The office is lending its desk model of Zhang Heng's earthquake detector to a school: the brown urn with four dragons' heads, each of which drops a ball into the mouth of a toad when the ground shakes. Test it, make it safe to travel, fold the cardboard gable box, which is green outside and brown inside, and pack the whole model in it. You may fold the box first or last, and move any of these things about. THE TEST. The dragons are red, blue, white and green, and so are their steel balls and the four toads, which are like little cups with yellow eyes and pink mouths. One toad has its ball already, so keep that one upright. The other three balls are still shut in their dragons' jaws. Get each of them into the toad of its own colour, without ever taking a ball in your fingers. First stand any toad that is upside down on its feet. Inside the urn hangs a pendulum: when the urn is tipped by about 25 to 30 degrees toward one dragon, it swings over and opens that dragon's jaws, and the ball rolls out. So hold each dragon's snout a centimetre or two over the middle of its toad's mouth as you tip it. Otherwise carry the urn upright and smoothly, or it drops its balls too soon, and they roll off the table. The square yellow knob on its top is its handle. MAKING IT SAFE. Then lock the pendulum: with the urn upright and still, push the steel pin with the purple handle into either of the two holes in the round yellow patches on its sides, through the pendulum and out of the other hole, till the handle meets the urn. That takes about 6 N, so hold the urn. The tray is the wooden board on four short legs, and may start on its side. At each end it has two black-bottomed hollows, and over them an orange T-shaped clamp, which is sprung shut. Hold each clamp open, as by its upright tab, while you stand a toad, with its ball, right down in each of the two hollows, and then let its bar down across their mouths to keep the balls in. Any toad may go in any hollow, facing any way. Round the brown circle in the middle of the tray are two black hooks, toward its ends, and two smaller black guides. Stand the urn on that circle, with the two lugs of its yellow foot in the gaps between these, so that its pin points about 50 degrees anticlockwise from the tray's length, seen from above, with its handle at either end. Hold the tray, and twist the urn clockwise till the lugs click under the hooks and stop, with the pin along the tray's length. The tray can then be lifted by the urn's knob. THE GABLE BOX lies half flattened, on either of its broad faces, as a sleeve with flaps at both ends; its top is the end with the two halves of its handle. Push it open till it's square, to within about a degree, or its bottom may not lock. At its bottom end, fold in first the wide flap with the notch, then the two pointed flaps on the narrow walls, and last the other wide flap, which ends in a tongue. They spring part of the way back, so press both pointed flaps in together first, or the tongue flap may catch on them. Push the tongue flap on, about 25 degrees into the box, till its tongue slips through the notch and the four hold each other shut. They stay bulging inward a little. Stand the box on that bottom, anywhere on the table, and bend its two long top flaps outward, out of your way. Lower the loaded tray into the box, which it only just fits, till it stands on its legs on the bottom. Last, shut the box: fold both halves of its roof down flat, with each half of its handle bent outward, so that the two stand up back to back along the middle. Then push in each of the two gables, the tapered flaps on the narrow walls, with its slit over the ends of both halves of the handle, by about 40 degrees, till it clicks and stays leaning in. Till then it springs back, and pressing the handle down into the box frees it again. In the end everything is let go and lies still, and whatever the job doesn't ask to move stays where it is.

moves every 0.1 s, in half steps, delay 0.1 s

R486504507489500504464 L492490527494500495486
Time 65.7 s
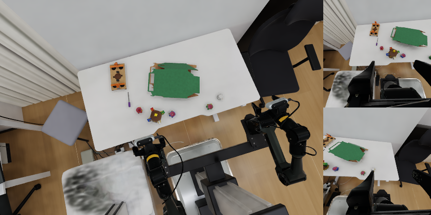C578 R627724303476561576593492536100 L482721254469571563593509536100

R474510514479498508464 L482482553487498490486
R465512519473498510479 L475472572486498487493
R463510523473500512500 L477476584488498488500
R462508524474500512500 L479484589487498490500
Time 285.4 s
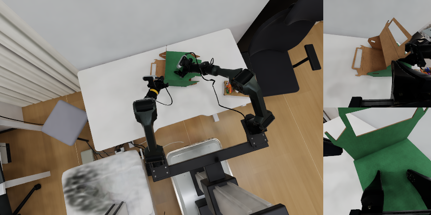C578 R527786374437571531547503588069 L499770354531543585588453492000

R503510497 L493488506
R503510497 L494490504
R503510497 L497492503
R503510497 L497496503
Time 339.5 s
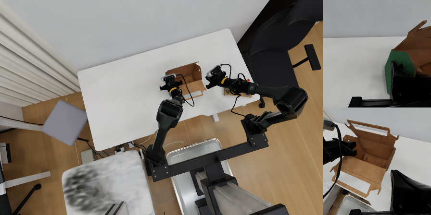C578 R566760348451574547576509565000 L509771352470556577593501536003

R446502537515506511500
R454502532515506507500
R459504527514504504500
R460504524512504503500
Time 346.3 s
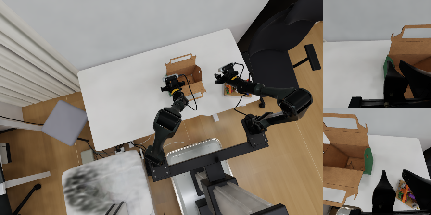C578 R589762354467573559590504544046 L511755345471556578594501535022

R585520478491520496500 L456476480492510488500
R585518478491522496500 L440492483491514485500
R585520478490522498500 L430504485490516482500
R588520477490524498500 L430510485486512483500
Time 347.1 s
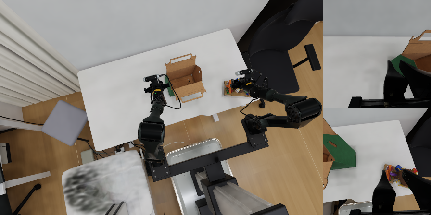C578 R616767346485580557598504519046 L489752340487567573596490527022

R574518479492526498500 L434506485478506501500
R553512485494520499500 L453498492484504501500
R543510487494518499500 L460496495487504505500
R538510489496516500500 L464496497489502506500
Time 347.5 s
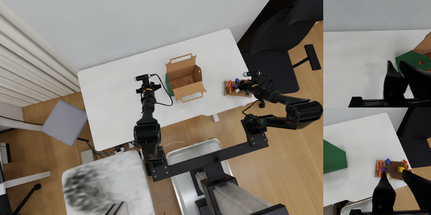C578 R627770343493583555600504505046 L479754338488575565596493526022

R536510488496514500500 L466496498488502508500
R533508491496512500500 L470496497488502508500
R528506493496510500500 L477498498490500508500
R523506493496508498500 L479500497490498507500
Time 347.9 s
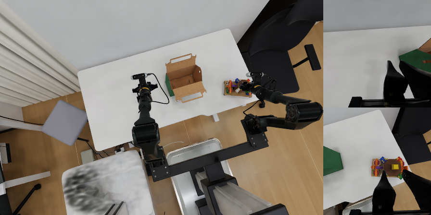C578 R632770342497584554600504498046 L474753338488578561597497524022

R521506492496508498500 L478500496490498507500
R521506492497510501500 L478502496490498507500
R521508492497510501500 L478504496491498505500
R516506494497508501500 L482504496494498504500
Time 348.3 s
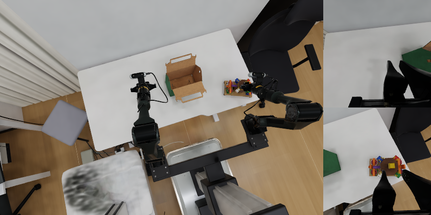C578 R634771341500585553600504494046 L471753337485580558597501524022

R511506496 L487504499
R508504497 L492504498
R505504498 L494504499
R505504498 L496504500
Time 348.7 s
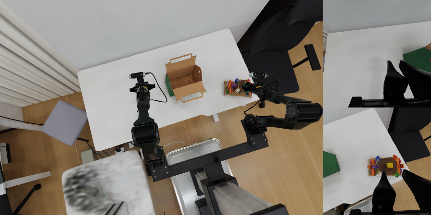C578 R636771341501585553600504492046 L470753337484580557597503524022

R503504497 L496504500
R503504497 L496504500
R502504496 L498504499
R501504498
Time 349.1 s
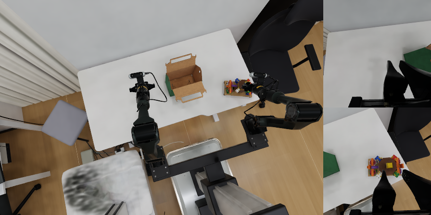C578 R636771341501585553600504491046 L470753337483581556597503525022

R501504498
hold
hold
hold
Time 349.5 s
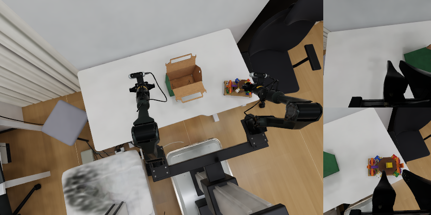C578 R636771340501585553600504491046 L470753337483581556597503525022

hold
R501526516
R502546529
R502544538
R501532545509500500500
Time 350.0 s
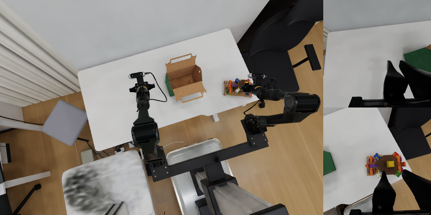C578 R636778340501587549600504491046 L470753337483581556597503525022

R501526547511500501500
R500512538509500500500
R497500530509498500500
R499492522507498499500
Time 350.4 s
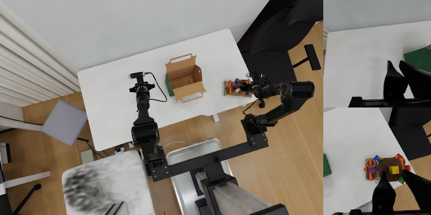C578 R637783344502587550599504490046 L470753337483581556597503525022

R498492519507498499460
R499492517507498499460
R499492517506500501470
R501494512504500500482
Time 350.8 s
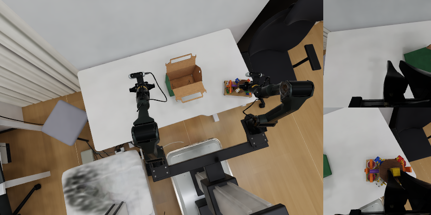C578 R636783345501586551600504491019 L470753337483581556597503525022

R501494512504502500482
R500494509503500499482
R500494509
R500496509
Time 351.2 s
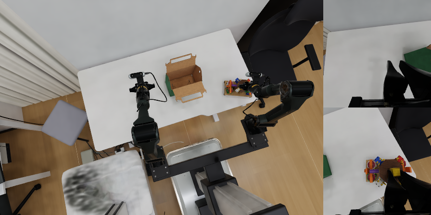C578 R637783346501586551600504491019 L470753337483581556597503525022

R499480506
R499466506
R500454504
R500444509
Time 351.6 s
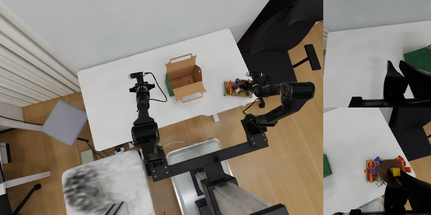C578 R636782344501588548600503491019 L470753337483581556597503525022

R501450518511500501490
R502460525513500500490
R503468528515500500490
R502472525513500500490
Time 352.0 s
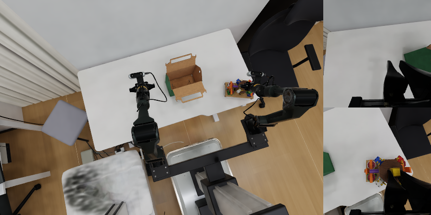C578 R636778343501589546600504491019 L470753337483581556597503525022

R502472525513500500490
R500474524513500500490
R501478522511500501490
R501484518509500500490
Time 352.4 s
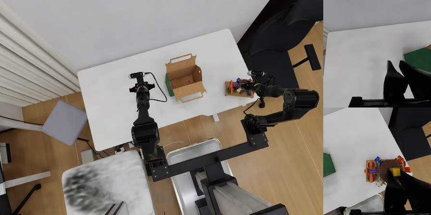C578 R636777344501587549600504491019 L470753337483581556597503525022

R501490512
R499494506
R500498504
hold
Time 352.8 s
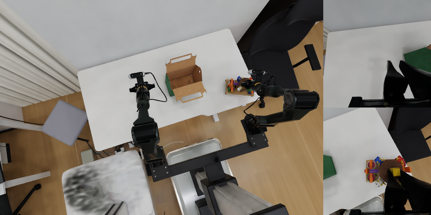C578 R637776346501586551600504491019 L470753337483581556597503525022

hold
hold
hold
hold
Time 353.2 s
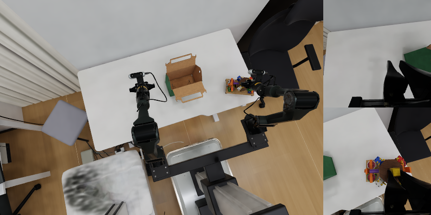C578 R637775346501586552600504491019 L470753337483581556597503525022

hold
R471468500497490501490
R441436504495478502490
R419412504493470501490
R413404502494468499490
R418404497493472497490
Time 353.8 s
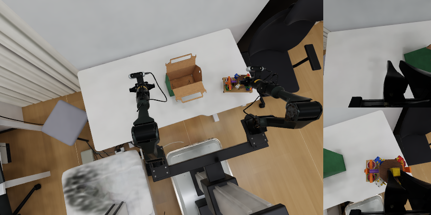C578 R628765348494586551600506503019 L470753337483581556597503525022

R423406495494474495490
R423406495493478497490
R422402497495480496490
R421400499497482497490
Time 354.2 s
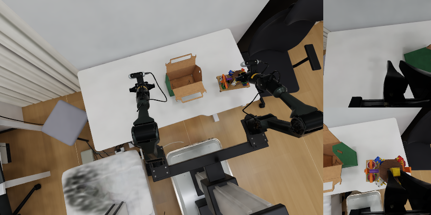C578 R615750348487587547598504518019 L470753337483581556597503525022

R421400499499486497490
R419404500499488497490
R416408501499490497490
R411416503499490497490
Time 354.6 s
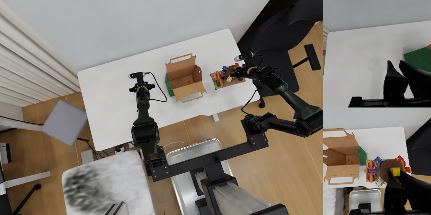C578 R600734349482587546596504528019 L470753337483581556597503525022

R406428503499492497490
R412446504497494497490
R419458504
R430468503498498495490
